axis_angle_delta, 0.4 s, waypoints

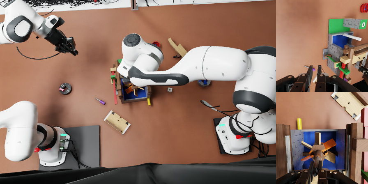R 282 34 202, -2 1 -100, -7 100 1, 13. L 427 351 272, -20 -50 -84, 6 -86 50, 15. Camera -165 28 1171, 35 -1 -94, -6 -100 -1

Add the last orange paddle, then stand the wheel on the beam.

right position: 2.2 0.7 -0.5; rotation: -0.80 -0.54 0.26 0.5; gripper: 0.0
left position: 0.0 0.0 0.0; gripper: 1.5
